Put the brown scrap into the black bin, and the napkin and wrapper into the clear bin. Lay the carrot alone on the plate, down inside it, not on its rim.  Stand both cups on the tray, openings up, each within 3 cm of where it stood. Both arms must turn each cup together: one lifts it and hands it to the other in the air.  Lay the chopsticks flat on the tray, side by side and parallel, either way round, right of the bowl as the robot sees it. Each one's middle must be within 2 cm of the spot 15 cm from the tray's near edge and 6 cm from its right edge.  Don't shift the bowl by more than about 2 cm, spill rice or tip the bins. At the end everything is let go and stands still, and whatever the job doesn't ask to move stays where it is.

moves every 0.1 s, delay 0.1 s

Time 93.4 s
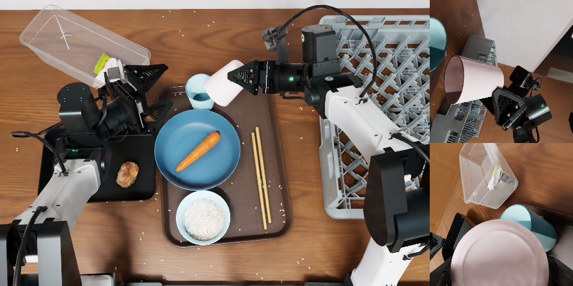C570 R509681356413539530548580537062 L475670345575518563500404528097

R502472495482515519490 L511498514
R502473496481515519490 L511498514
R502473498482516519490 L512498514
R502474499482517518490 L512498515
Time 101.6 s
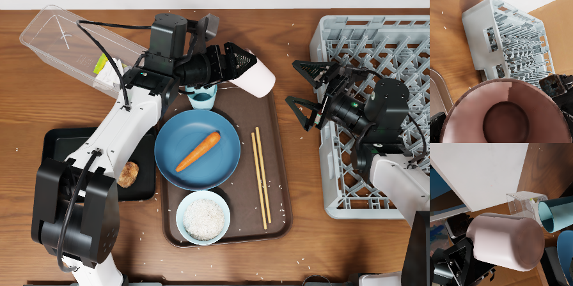C570 R537670346423516562498596473097 L514671356583545533554421471074

R511503484 L508519498522521515490
R510504485 L507521498522522515490
R509504485 L505522500521521515490
R509504485 L504522502521520515490
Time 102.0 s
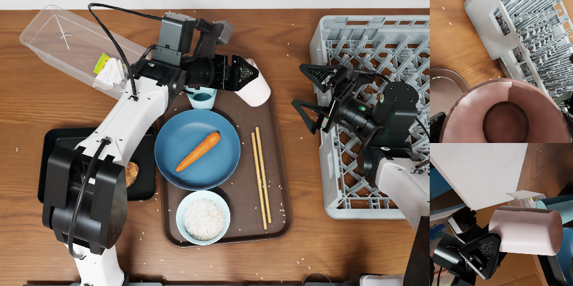C570 R540670344423516562498596473097 L515679355581554525558437448074

R508503486 L503523502521520515490
R507503486 L503524503521520516490
R506503487 L503525503521520516490
R505504487 L503525503521519516490
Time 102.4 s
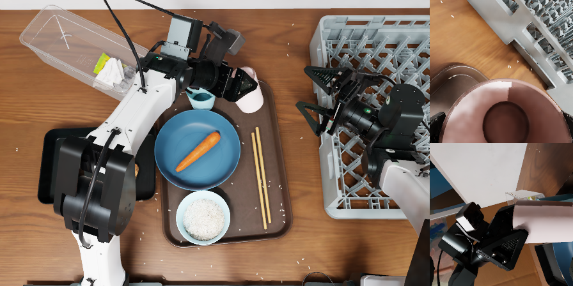C570 R542670343423516562498596473097 L515687355575563520556456429074

R504504488 L502525503520519516490
R504504489 L501524503518518515490
R504504489 L501522503516516514490
R504504489 L501519503514514512490
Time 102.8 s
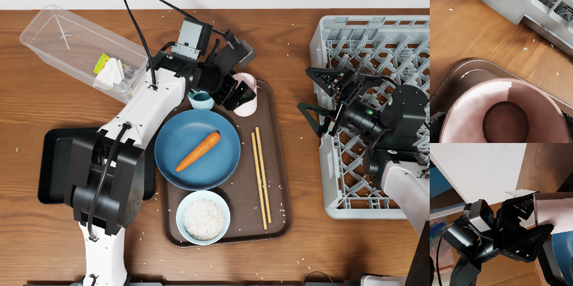C570 R543670342423516561498596473097 L515694355568571519548478415074

R503504490 L501512502510510508490
R503504490 L501510502508509506490
R503504490 L501510502506508506490
R503504490 L502512502506508506490
